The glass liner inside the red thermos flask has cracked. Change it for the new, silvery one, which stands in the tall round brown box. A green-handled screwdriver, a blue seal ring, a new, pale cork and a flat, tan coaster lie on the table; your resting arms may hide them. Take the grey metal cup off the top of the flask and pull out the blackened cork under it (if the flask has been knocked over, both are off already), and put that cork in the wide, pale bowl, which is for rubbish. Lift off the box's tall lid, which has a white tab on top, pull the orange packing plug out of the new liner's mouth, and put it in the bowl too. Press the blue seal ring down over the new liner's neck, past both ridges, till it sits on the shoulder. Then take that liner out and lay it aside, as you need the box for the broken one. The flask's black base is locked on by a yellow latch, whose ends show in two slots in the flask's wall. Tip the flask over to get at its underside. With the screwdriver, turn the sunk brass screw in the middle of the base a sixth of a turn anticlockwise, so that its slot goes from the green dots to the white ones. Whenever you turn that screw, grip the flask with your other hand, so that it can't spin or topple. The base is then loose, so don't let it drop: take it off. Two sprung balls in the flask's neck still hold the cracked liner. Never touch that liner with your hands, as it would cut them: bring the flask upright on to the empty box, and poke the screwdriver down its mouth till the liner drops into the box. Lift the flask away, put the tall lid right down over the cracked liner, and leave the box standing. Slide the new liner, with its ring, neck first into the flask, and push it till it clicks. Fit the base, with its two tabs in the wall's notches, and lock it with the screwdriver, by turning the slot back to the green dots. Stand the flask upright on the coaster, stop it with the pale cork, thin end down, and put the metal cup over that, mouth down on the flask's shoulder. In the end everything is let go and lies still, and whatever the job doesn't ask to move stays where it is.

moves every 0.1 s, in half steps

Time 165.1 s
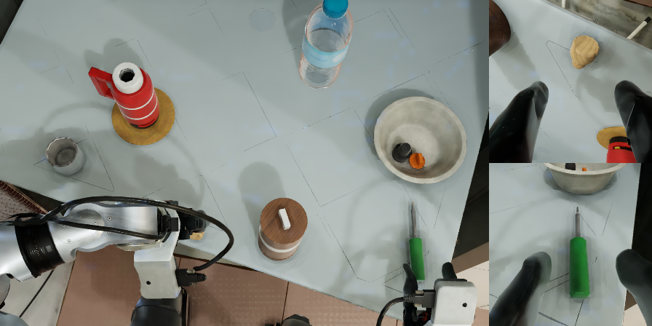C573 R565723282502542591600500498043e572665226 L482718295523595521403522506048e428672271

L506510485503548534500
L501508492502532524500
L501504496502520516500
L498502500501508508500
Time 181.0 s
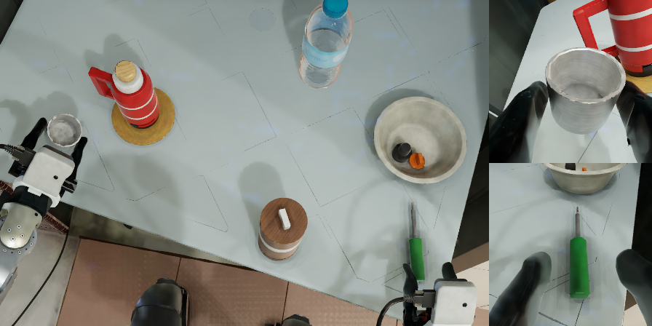C573 R565723282502542591600500498043e572665226 L438710329522527594582548468048e416683245

L521436517531500568490
L519438517531500568490
L517440518531500568490
L517442518531498568490
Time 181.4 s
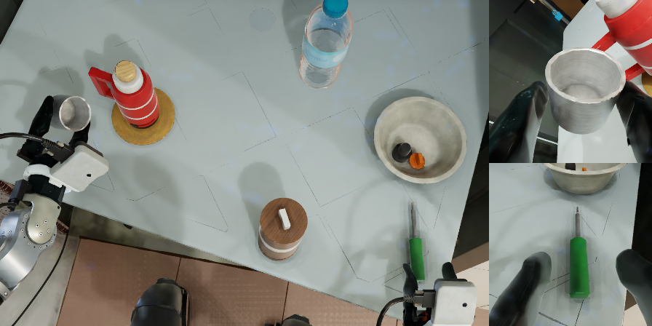C573 R565723282502542591600500498043e572665226 L442700332514517598555580478048e415678250

L517444516531498570490
L515450516531498570490
L513452516533498570490
L515456516533498570490
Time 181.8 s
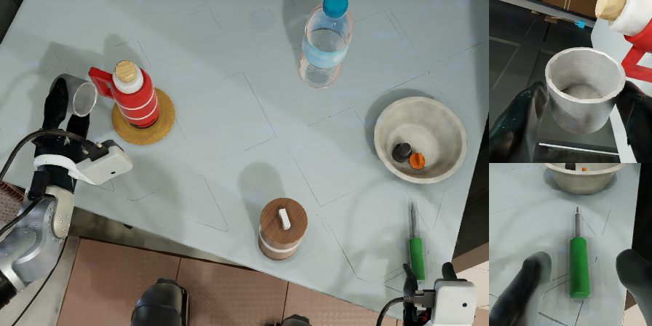C573 R565723282502542591600500498043e572665226 L446691335510504599518598494048e417676255

L517458516535498570490
L518464513533498570490
L517468516533498570490
L517472516533498570490
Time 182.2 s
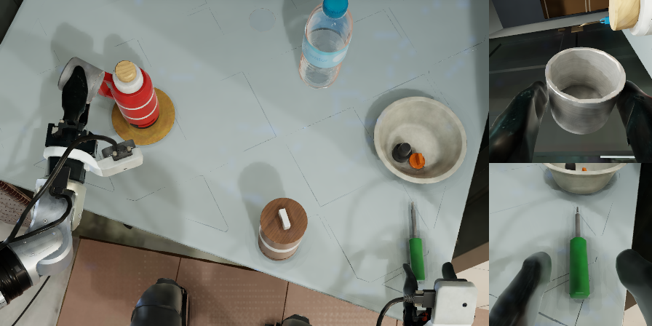C573 R565723282502542591600500498043e572665226 L450686338513491599478597512048e420676260

L519476515535500570490
L518480513535500570490
L518482513535500570490
L520484513535500570490
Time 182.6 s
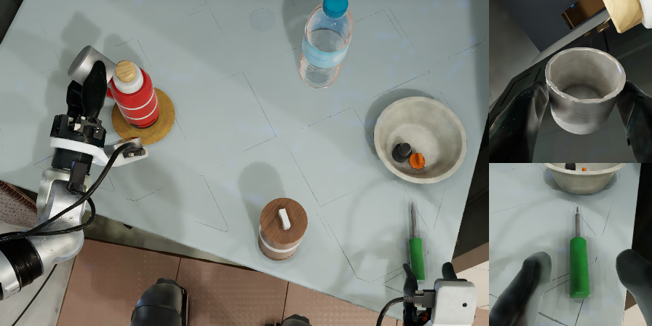C573 R565723282502542591600500498043e572665226 L454684340520479596443577529048e423675264

L522488515535500570490
L522488515535500570490
L522488513537500569490
L520488513537500569490
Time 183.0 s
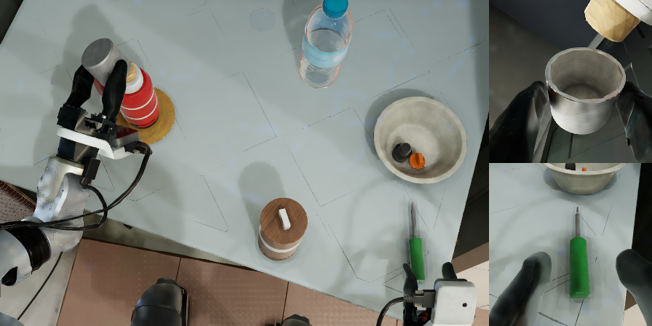C573 R565723282502542591600500498043e572665226 L459683342532473591419542541048e427676268

L522490513535500570490
L518496511531500560490
L516502510528500550490
L509508507519498531490
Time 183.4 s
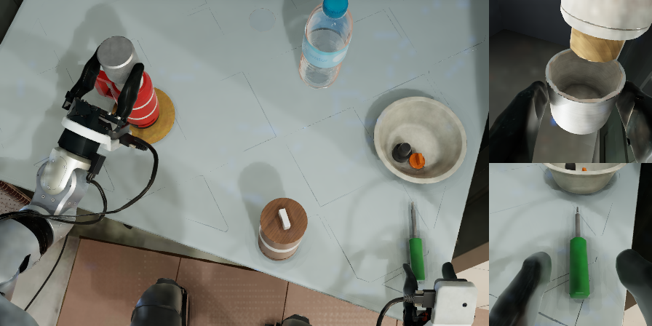C573 R565723282502542591600500498043e572665226 L463686344542472586411507546048e430677271

L503506506513498516490
L499500504509498507490
L497494505507500503490
L496488503506500501490
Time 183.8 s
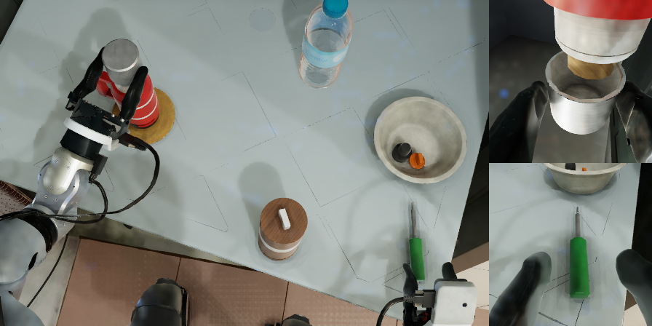C573 R565723282502542591600500498043e572665226 L463688344544472585411501546048e432679272

L496486503
L497488505
L497488505
L497488505
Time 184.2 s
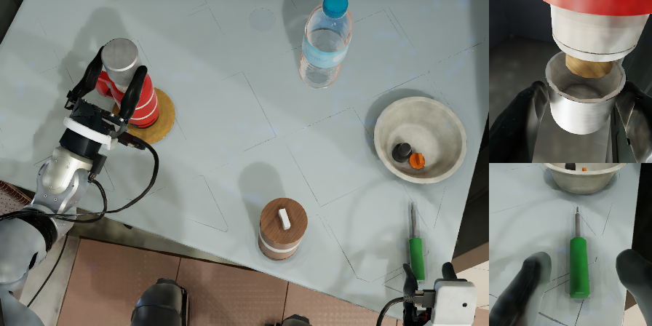C573 R565723282502542591600500498043e572665226 L463687344544471585411500546048e432679272

L498490502
L500494500
hold
hold
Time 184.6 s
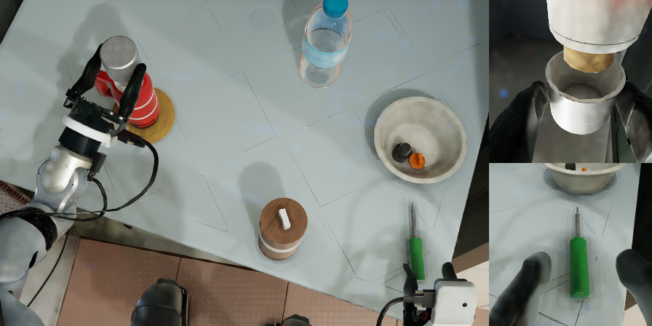C573 R565723282502542591600500498043e572665226 L463686344544470585411500546048e432679272

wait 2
L500510500496500501490
L498518500492500503490
L498530500490500503490
L498538500488500504490
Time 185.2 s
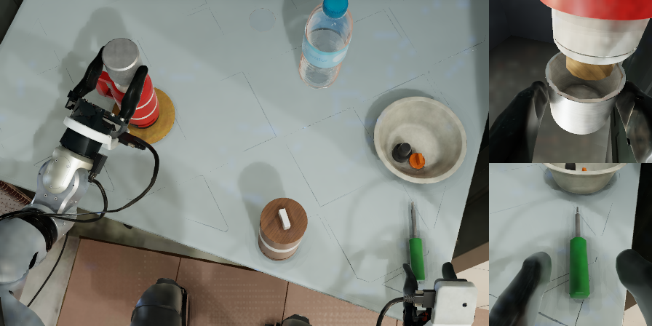C573 R565723282502542591600500498043e572665226 L463688344544473585411501546048e432679272

L494540501492500501490
L496542501
L494538503
L492536503
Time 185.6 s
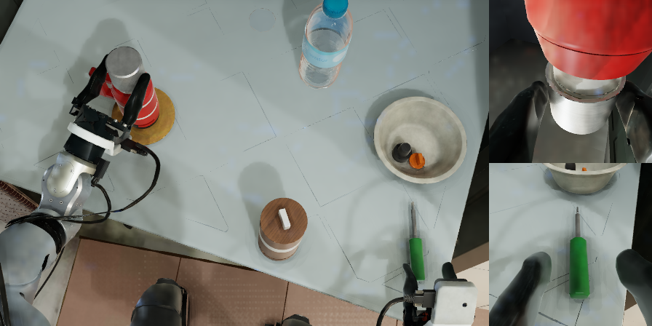C573 R565723282502542591600500498043e572665226 L463694344545474586412502547048e434683271

L494528501
L494518501
L496512501
L496510501
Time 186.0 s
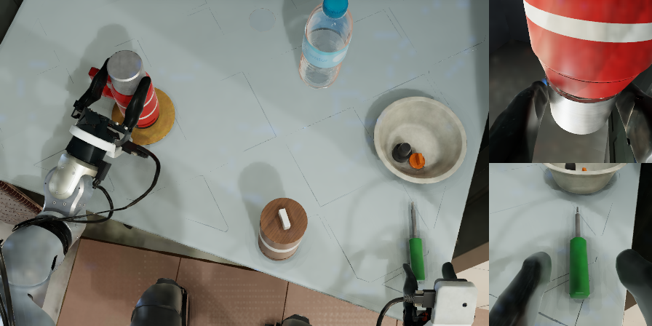C573 R565723282502542591600500498043e572665226 L463697345544474586411502546048e436686271

L498508498
L498508498
L498508498
L498508498
L500506498
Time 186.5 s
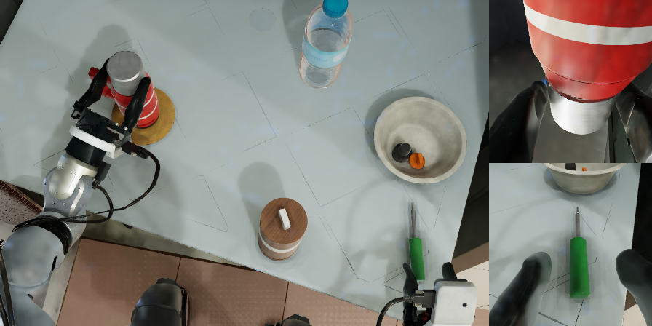C573 R565723282502542591600500498043e572665226 L463697344545474586411502546048e436686271

L498506500
L500506500
L500504500
L498504500
L500504500
L500504500
L500504500
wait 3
L500504500500500500523
L500504500500500500523
L498496500502498502516
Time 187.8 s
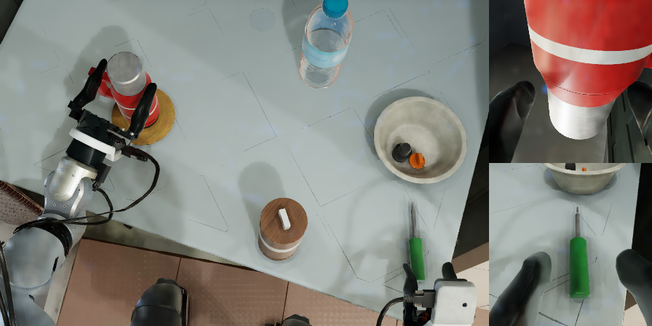C573 R565723282502542591600500498043e572665226 L462699344544477587411502546068e436686271

L500486500
L504488499
L504492499
L504496499
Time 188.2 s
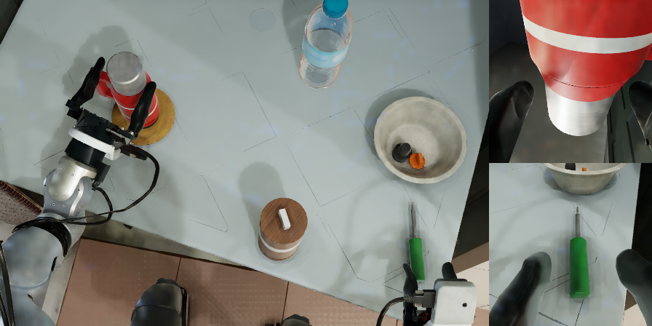C573 R565723282502542591600500498043e572665226 L462698344544476587411502545069e435686270

L490504473
L474512447
L475516443
L485510454
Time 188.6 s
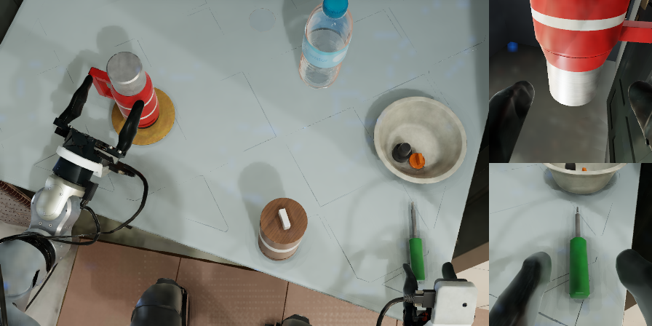C573 R565723282502542591600500498043e572665226 L458699337544475586411501545069e431685268

L494504477
L496502488
L497504496
L497504496
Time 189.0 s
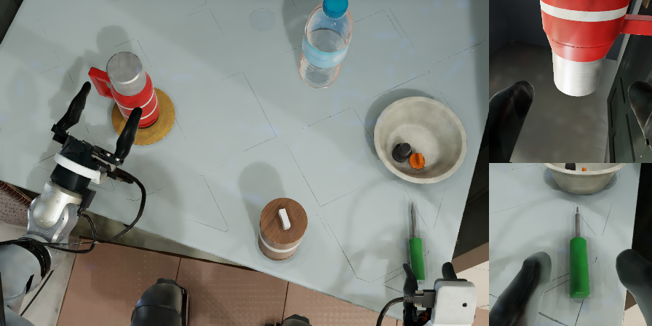C573 R565723282502542591600500498043e572665226 L457699336544474586411501546069e429685267

L496504499
L498504498
L496504499
L498504498
hold
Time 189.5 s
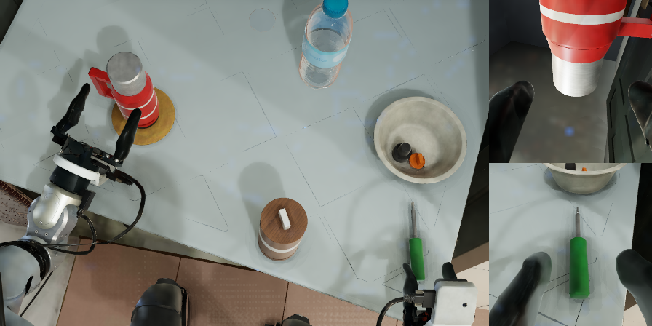C573 R565723282502542591600500498043e572665226 L457700335544475586411501545069e429685266

hold
hold
hold
hold
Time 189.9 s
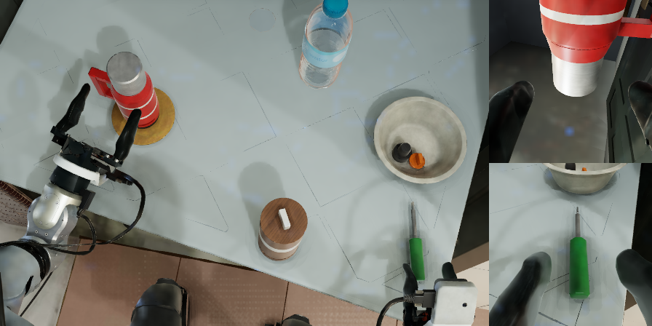C573 R565723282502542591600500498043e572665226 L457700335544475586411501545069e429685266

hold
hold
hold
hold
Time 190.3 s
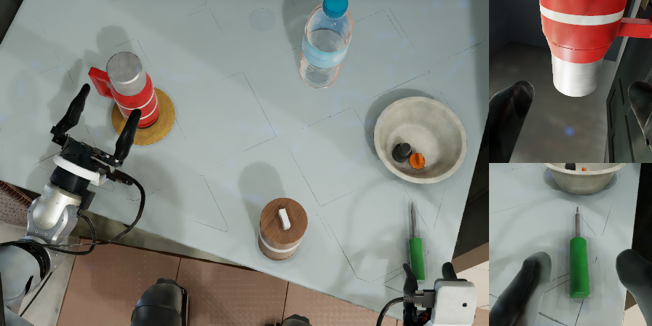C573 R565723282502542591600500498043e572665226 L457700335544475586411501545069e429685266

hold
hold
hold
hold
